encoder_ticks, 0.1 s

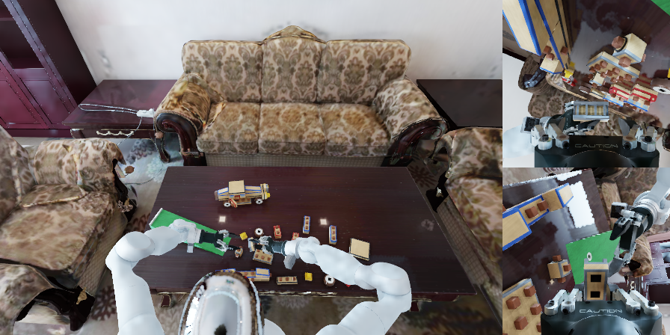R joints 6 43 -73 82 -19 25 9, 533 -13 119, 33 86 -38, 33 28 90, 31. L joints -21 -59 107 -54 70 21 -70, 525 49 135, -2 -97 -25, 93 7 -36, 79. Camera -81 -59 1262, 70 4 -71, 3 -100 -3
2119,2541,1216,2981,1833,2337,2147,31,1805,1381,3267,1435,2847,2285,1248,79

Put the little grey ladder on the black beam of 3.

2119,2541,1216,2981,1833,2337,2147,0,1807,1371,3266,1432,2848,2289,1261,80
